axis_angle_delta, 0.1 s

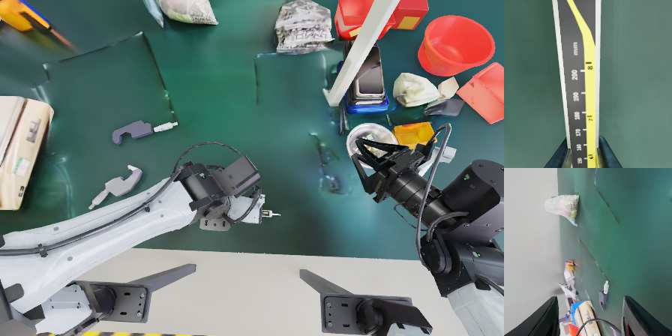R 327 -249 202, 78 52 -34, -31 -14 -94, 42. L 222 42 38, 1 1 -100, -100 2 -1, 16. Camera 147 -50 624, 31 3 -95, 4 -100 -2

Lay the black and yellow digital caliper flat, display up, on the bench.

right position: 0.0 0.0 0.0; gripper: 4.4
left position: -0.4 0.6 -0.8; rotation: 0.76 0.55 0.33 1.9; gripper: 0.0
